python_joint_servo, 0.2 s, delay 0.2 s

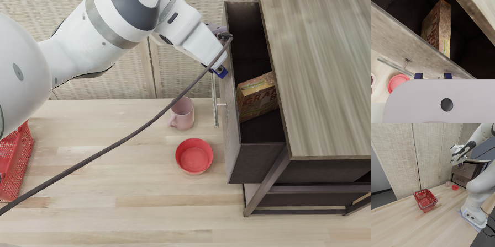R joints -17 -15 -5 -130 -48 113 98, 406 -299 408, -15 -65 -74, -77 -39 50, 35. Camera 1 -250 868, 51 2 -86, 1 -100 -2
arm.servo_j([-0.298, -0.256, -0.084, -2.261, -0.830, 1.981, 1.719])
arm.gripper.move(0.035)

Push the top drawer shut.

arm.servo_j([-0.344, -0.181, -0.147, -2.195, -0.872, 2.050, 1.630])
arm.gripper.move(0.034)
